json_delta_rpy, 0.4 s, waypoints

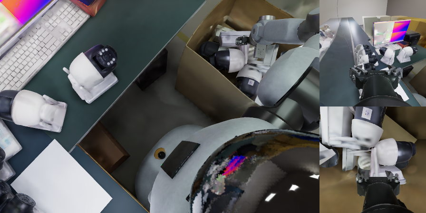R 150 -651 -244, 14 -20 -97, 81 59 0, 78. L 299 462 353, 76 -31 -57, -38 -93 0, 102. Camera 113 25 1047, 12 -14 -98, -76 -65 0

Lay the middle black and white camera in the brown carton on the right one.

{"right": {"position": {"x": -3.0, "y": 12.7, "z": 104.1}, "rotation": {"roll": 0.8, "pitch": -0.1, "yaw": 0.2}, "grip": 0.77}}
